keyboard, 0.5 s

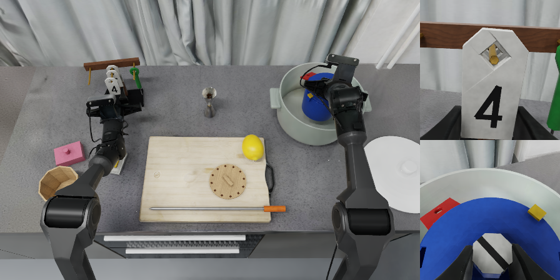R 342 681 553, 22 66 72, 96 0 -29, 28. L -306 750 589, -12 8 99, 99 -1 12, 36. Camera 870, -1 87 48, 100 1 0

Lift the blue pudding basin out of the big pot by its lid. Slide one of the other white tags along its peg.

R> a7 r55 s31 q1 x11 L> a46 r2 s21 x5
